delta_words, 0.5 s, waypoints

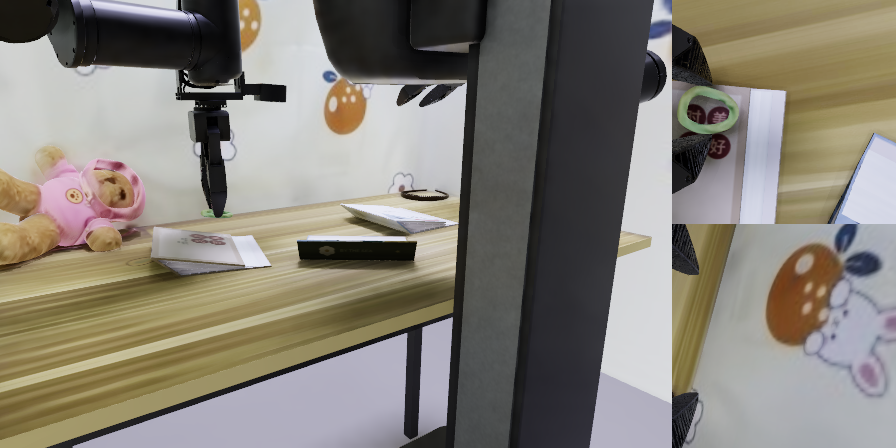R 161 14 1139, -64 57 51, 64 3 77, 92. L -206 176 808, 1 100 2, 39 1 -92, 41. Camera 240, 0 24 97, 100 0 0

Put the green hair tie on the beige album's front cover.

L left 8 down 10 near 58 tipnear 1 tipleft 3 close 13
